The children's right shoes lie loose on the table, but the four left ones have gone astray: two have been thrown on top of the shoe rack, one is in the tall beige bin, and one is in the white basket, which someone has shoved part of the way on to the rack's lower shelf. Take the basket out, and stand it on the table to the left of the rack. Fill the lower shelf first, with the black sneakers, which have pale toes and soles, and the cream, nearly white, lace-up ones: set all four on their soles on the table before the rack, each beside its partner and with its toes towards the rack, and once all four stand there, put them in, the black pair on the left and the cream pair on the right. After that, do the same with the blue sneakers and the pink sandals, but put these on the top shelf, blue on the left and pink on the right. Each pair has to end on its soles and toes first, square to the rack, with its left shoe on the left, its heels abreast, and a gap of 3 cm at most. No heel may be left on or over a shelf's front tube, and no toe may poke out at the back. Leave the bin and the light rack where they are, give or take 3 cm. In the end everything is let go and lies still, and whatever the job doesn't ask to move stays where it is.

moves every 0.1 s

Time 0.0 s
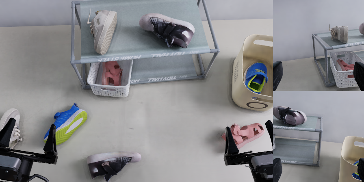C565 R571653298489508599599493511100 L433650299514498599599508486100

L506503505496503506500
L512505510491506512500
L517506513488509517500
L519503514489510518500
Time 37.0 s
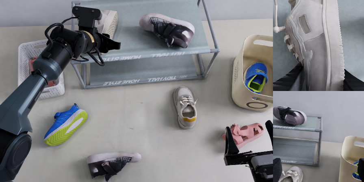C565 R571653298489508599599493511100 L471660371519577561597494478039

L501500500500500499462
L501500500500500499462
L502481495501502501490
L503461491503504503490
L508460480507509507490
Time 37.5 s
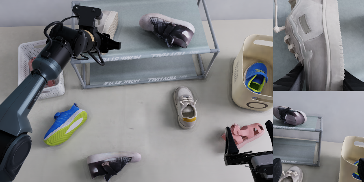C565 R571653298489508599599493511100 L472657368519578560597495476038

L511461473512514510490
L512472469515517512490
L512483469515518513490
L514490471516519512490
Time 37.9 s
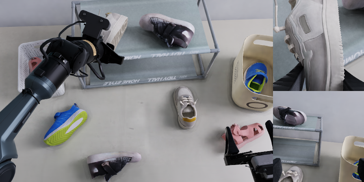C565 R571653298489508599599493511100 L476651357522573565590509458038

L516492473517519511490
L520492476517520510490
L522493478517520510490
L524495479518520509490
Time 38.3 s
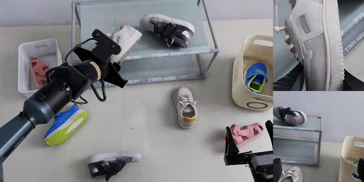C565 R571653298489508599599493511100 L482653347530566568577526442038

L524497479517520508490
L525499480517521507490
L525500481516521507490
L526501482516522507490
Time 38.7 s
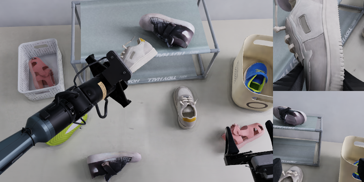C565 R571653298489508599599493511100 L489657340540560569559541430038

L526502482516522506490
L526503484515523505490
L527504484514523505490
L528505485514523504490
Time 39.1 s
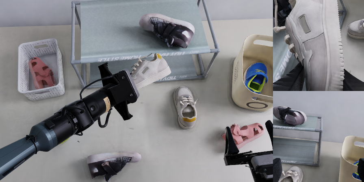C565 R571653298489508599599493511100 L497661334553554566538554425038

L528508486513524505490
L526512486512524505490
L525513485511524505490
L524512485510524504490
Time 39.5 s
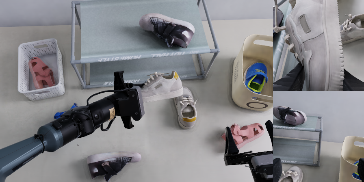C565 R571653298489508599599493511100 L505667328567550555514564425038

L522512486509524503490
L519513487510524503490
L517514487510524503490
L516515486509524503490
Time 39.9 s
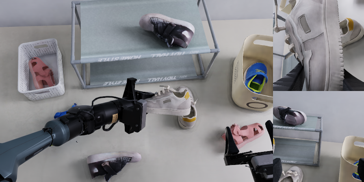C565 R571653298489508599599493511100 L511673323578549540491571430038

L515515486509523503490
L514515486509523503490
L514514486509524503490
L514513488509524502490
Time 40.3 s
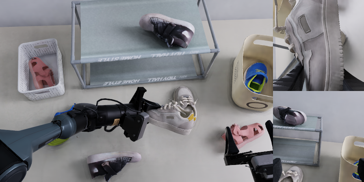C565 R571653298489508599599493511100 L515680317584550522471575441038

L514513489510524501490
L513515490510524501490
L513517491510524501490
L513521495510524500490
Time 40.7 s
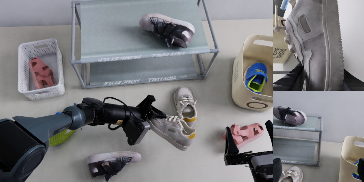C565 R571653298489508599599493511100 L519687312586550503455579458038

L512524498510523500490
L508516500507516500490
L505515503505509499490
L504514505503505499490
